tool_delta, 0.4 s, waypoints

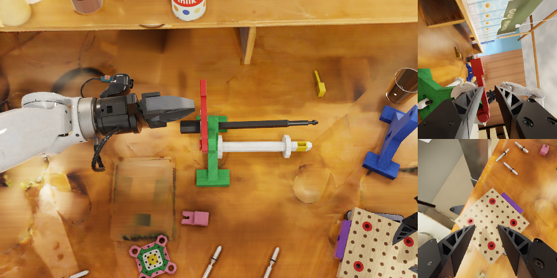R 357 692 98, -37 91 -19, -43 1 90, 45. L -38 603 340, 99 -2 13, 0 -98 -18, 32. Camera 784, 0 91 42, 100 0 0

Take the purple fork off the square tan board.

R500500500500500500501 L494637520508475531558
